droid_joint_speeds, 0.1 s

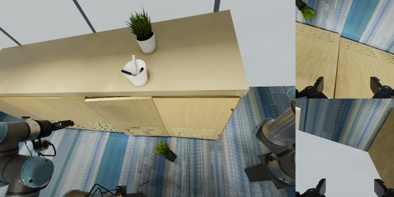R joints 17 -98 90 -90 -62 -71, 380 -841 862, 49 2 -87, 0 100 2, 88. L joints 72 -126 113 -103 -83 -15, 375 531 846, 46 -1 -89, 1 100 -1, 88. Camera 5 2 1394, 57 12 -82, -18 -95 -26

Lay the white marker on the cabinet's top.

[0.11, -0.15, 0.06, 0.13, 0.03, 0.05, 0.46, 0.00, 0.00, 0.00, 0.00, 0.00, 0.00, 0.00]
